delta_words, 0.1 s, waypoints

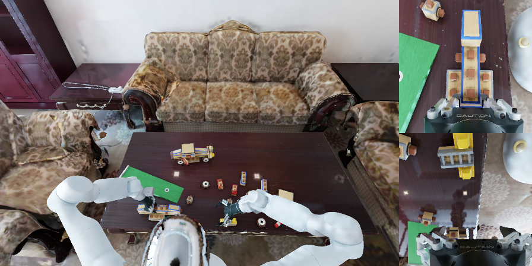R 59 1130 467, -71 70 3, -4 0 -100, 100. L -297 1214 542, 27 96 -1, -5 0 -100, 31. Camera 1262, -2 71 70, 100 3 0

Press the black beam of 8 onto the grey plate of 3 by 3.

R right 25 down 2 near 7 cw 1 open 1 L right 10 up 14 away 1 ccw 1 close 31
